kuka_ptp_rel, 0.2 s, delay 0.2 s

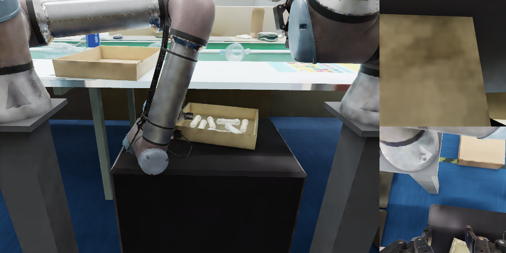R joints 88 -124 142 -99 -92 -8, 199 -267 125, -15 -2 -99, -11 99 -1, 52. L joints 22 -5 115 -250 -42 -31, 489 51 -197, 88 -21 -43, 22 97 -1, 9. Camera -528 1 217, 91 1 -41, 2 -100 1

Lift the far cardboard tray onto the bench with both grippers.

R: PTP_REL {A1 0.70, A2 0.65, A3 1.28, A4 -1.91, A5 0.11, A6 0.70}
R: GRIP(52.1)
L: PTP_REL {A1 -2.12, A2 -0.05, A3 1.63, A4 2.17, A5 2.35, A6 -4.64}
L: GRIP(0.0)
